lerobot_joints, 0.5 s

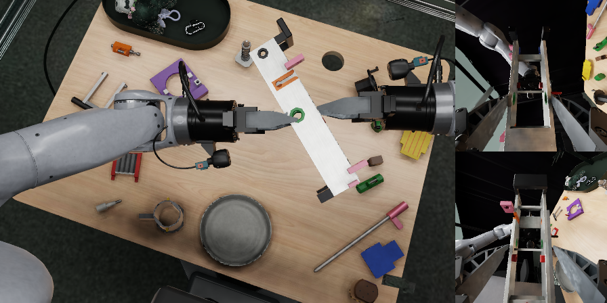R joints -31 -54 0 -55 82 43 77, 396 -30 264, -27 94 -19, 34 -9 -94, 77. L joints 69 -45 -26 -79 77 -17 55, 371 16 256, 28 -94 18, 33 -8 -94, 68. Camera 93 23 937, 27 9 -96, 33 -95 0
{"right_j1.pos": -31.4, "right_j2.pos": -53.7, "right_j3.pos": -0.3, "right_j4.pos": -54.5, "right_j5.pos": 81.8, "right_j6.pos": 43.2, "right_j7.pos": 76.7, "right_grip.pos": 99, "left_j1.pos": 68.9, "left_j2.pos": -44.8, "left_j3.pos": -26.4, "left_j4.pos": -79.1, "left_j5.pos": 77.1, "left_j6.pos": -17.0, "left_j7.pos": 55.2, "left_grip.pos": 87}

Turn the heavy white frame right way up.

{"right_j1.pos": -31.3, "right_j2.pos": -54.3, "right_j3.pos": -1.7, "right_j4.pos": -56.0, "right_j5.pos": 85.0, "right_j6.pos": 42.6, "right_j7.pos": 74.1, "right_grip.pos": 100, "left_j1.pos": 68.9, "left_j2.pos": -44.8, "left_j3.pos": -26.4, "left_j4.pos": -79.1, "left_j5.pos": 77.1, "left_j6.pos": -17.0, "left_j7.pos": 55.2, "left_grip.pos": 35}
